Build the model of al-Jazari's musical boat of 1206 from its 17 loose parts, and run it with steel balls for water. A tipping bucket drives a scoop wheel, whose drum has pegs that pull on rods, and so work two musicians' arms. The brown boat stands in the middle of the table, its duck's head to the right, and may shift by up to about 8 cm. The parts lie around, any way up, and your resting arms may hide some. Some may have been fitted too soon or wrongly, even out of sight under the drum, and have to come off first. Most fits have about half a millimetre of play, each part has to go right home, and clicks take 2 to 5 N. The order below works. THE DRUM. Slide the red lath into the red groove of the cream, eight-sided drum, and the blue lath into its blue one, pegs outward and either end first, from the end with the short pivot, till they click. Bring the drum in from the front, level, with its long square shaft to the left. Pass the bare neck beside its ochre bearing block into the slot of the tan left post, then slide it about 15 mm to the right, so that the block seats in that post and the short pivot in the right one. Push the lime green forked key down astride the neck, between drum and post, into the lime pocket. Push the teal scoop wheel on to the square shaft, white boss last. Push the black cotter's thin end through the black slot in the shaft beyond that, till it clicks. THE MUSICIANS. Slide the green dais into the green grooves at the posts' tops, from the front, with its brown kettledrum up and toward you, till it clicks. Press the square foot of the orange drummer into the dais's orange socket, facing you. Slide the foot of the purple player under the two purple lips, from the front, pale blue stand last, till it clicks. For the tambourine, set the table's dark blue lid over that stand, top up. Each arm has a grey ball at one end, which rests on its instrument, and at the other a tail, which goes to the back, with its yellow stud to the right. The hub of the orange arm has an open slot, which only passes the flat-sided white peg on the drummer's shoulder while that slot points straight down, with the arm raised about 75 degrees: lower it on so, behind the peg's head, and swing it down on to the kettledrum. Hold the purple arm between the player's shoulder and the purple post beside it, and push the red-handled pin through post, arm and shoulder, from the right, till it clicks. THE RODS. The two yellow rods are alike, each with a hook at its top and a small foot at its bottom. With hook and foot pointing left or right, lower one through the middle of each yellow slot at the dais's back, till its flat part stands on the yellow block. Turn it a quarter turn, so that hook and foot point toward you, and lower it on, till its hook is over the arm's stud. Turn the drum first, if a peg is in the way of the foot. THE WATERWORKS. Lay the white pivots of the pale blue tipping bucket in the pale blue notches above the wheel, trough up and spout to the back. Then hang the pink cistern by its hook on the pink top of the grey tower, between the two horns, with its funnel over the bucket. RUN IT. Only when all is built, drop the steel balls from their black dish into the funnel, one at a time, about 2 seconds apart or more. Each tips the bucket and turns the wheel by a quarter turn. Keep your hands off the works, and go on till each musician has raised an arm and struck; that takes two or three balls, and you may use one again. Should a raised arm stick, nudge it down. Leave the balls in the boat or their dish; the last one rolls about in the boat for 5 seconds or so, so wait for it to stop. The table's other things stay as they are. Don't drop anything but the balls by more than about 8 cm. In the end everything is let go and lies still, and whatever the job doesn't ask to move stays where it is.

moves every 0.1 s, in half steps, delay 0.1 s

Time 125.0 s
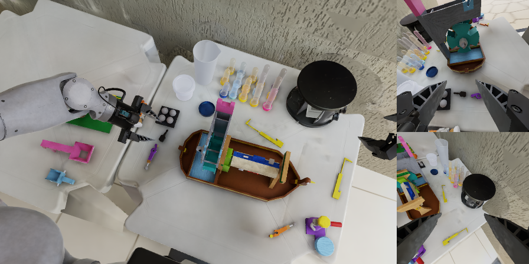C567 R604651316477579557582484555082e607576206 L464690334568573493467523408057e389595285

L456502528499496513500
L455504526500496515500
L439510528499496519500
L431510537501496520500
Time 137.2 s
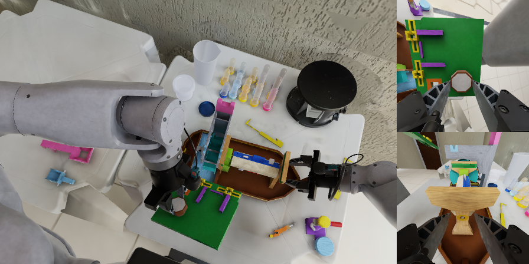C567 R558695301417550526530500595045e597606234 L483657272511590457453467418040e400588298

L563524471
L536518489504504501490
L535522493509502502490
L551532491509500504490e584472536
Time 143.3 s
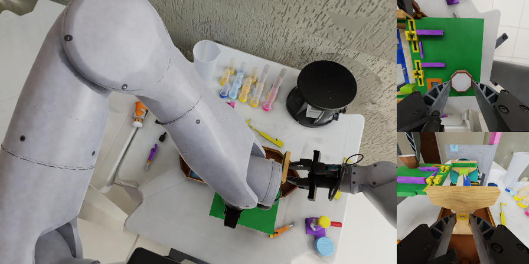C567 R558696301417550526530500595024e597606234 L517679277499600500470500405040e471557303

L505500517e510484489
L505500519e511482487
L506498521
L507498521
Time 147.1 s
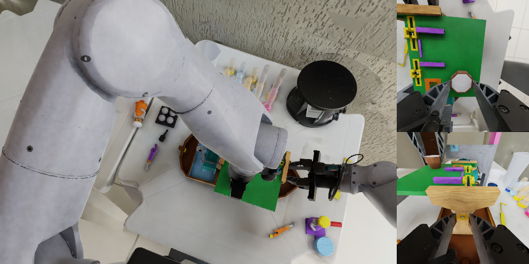C567 R558696301417550526530500595024e597606234 L521679291498600498471497404040e475553300

L503500495
hold
hold
hold
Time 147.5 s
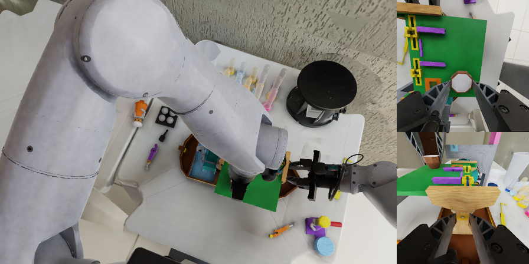C567 R558696301417550526530500595024e597606234 L521679291498600498474497403040e475553300

L503500503
L504500507
L505500511
L505500513
L509500518
L510500524
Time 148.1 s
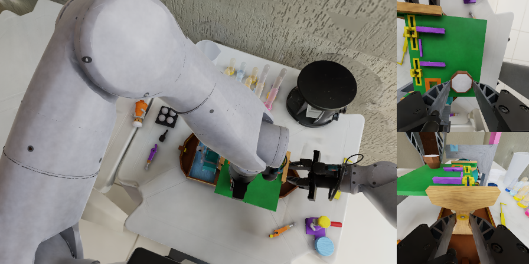C567 R558696301417550526530500595024e597606234 L521679291497600496474496403040e475554300

L512502530
L513502536505500497490
L507500521
L507500519
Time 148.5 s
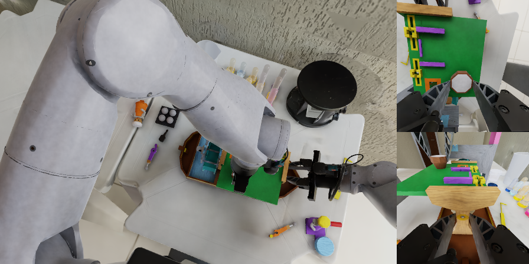C567 R558696301417550526530500595024e597606234 L522679295498600498474497403040e475554300

L506498517503498497490
L506498515505498497490
L503498512505498497490e506490492
L504498514508498498490e506490492
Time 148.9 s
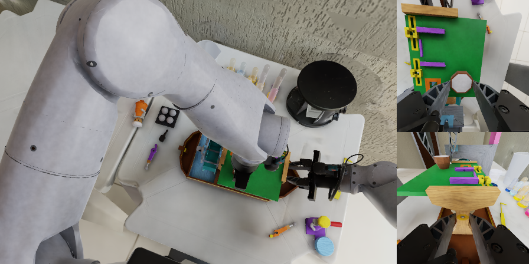C567 R558696301417550526530500595024e597606234 L523679297498600499475498403040e475554300

L504496515506496498490
L504496515504492499490
L503498512502494499490
L503498512
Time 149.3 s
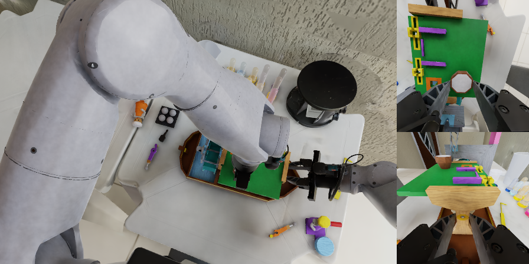C567 R558696301417550526530500595024e597606234 L523679298499600501478501402040e476554299

L503498512502502499490
L504498514504506499490
L504498514504508499490
L503498512502510499490
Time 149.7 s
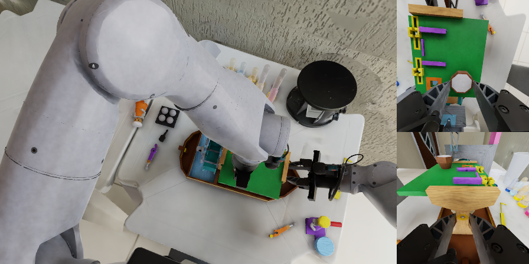C567 R558696301417550526530500595024e597606234 L523679299499600501476501403040e476554299

L505498513501506498490
L505498513
L506498515504498499490
L506498515504494499490
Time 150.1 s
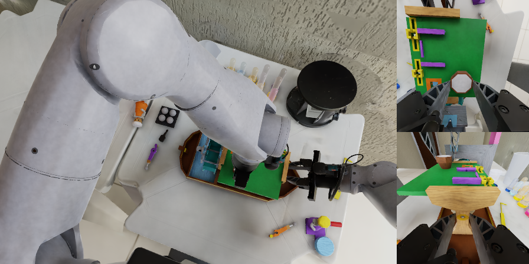C567 R558696301417550526530500595024e597606234 L523679299499600500473500404040e476554299

L504498515504492499490
L504498515502490499490
L504498515501494498490
L505498517
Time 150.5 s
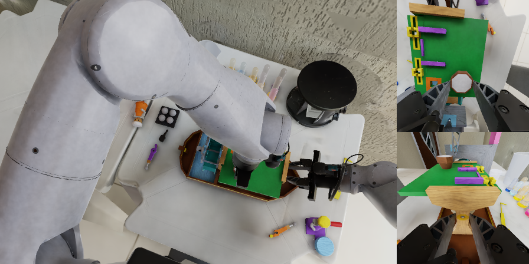C567 R558696301417550526530500595024e597606234 L524679299498600500478500402040e476554299

L505498517504504499490
L505498519504508499490
L505498519506508498490
L506498521505508497490
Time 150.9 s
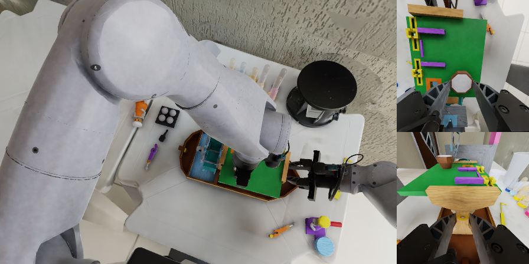C567 R558696301417550526530500595024e597606234 L524679299499600499476499403040e476554299

L506498521505506497490
L506498521
L506496521504498499490
L506496523504494499490
